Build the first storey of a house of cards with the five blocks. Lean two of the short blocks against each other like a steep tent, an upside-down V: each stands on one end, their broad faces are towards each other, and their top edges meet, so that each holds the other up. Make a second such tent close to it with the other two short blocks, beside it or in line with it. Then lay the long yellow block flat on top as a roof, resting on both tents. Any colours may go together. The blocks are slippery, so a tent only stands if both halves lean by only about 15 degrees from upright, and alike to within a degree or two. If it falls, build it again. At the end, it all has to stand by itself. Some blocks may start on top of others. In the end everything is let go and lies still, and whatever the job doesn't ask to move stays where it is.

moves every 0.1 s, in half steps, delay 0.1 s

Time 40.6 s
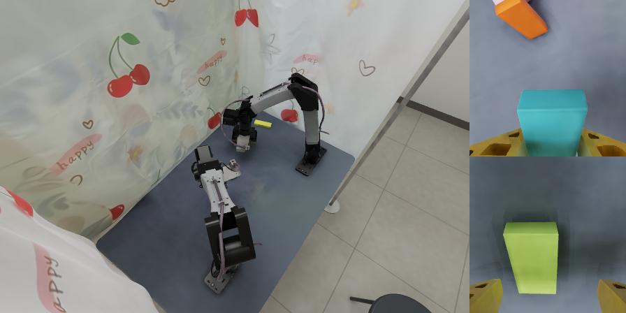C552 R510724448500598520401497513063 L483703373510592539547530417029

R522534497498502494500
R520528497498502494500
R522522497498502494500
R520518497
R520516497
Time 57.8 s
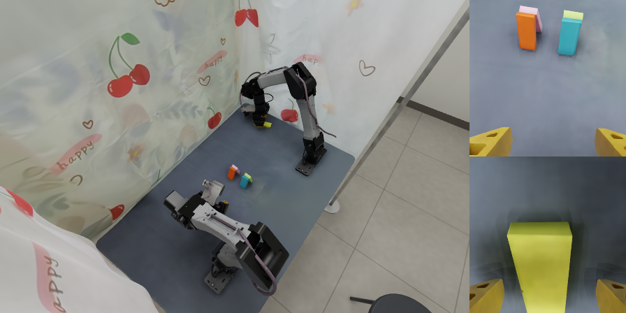C552 R537727483519598494532500595061 L483700354539562568587499451054

R509510489
R504504494
hold
hold
hold
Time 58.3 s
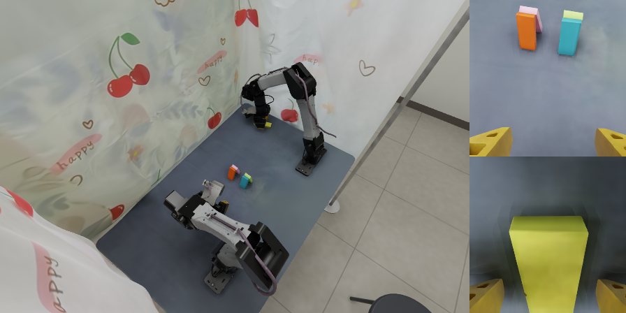C552 R539729482520598493532500595061 L483700354539562568587499451054

hold
R500500500501500502494
R500500500501500502494
R499498498501500502489
R499498498500500500489
R499500498500500500489
R499500498500500500489
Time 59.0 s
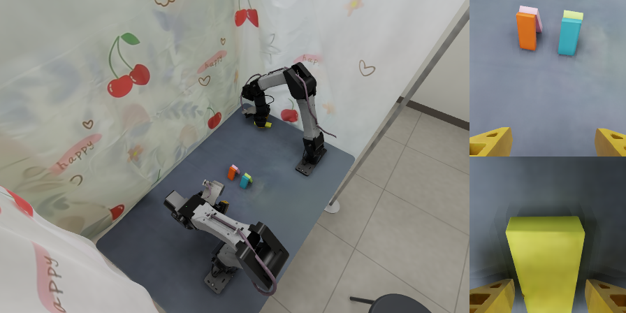C552 R539729482520598493532500595045 L483700354539562568587499451054

R499498498500500500489
R499500498500500500489
R499500498500500500489
R499498498500500500489
R499500498500500500489
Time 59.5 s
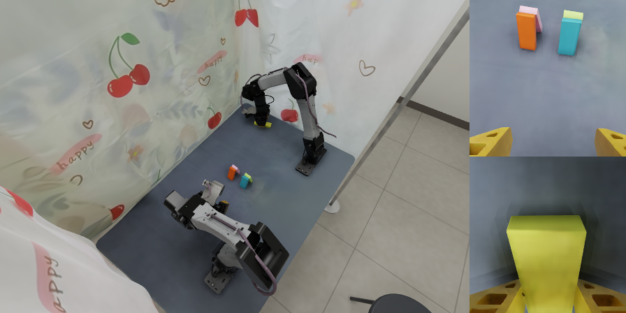C552 R539729482520598493532500595029 L483700354539562568587499451054

R500500500500500500494
R499498498500500500494
R499500498500500500494
R499500498500500500504
R499500498
R499500498
R500496500
R500492500
R498478501
R498464501
